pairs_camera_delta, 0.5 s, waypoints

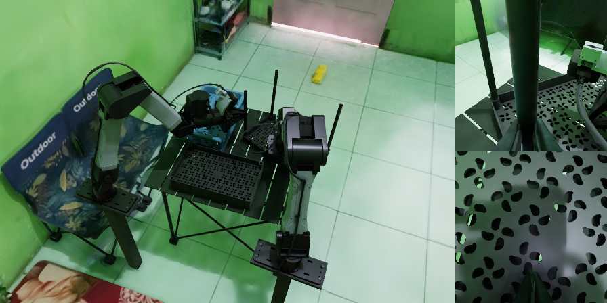R 191 -6 1350, 1 19 98, 100 3 -1, 0. L 53 -132 1293, 91 -15 39, 38 70 -61, 10. Camera 1034, 0 -66 -75

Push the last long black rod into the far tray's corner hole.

R: position x=+1 y=+9 z=+0 rotation rx=-1.9 ry=+0.1 rz=+0.6 | L: position x=+0 y=-3 z=-5 rotation rx=+0.8 ry=+0.5 rz=-0.4 grip=+35
